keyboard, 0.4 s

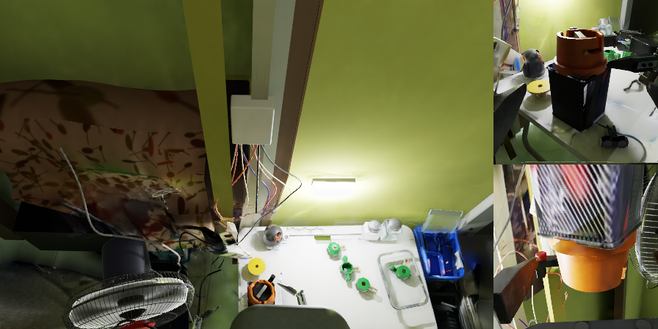R 65 1182 234, -83 -2 56, -56 1 -83, 101. L -37 1172 172, 76 9 65, 65 0 -76, 101. Camera 1300, 0 87 49, 100 0 0

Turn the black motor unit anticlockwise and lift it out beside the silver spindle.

R> d28 r32 s20 k1 L> a1 w1
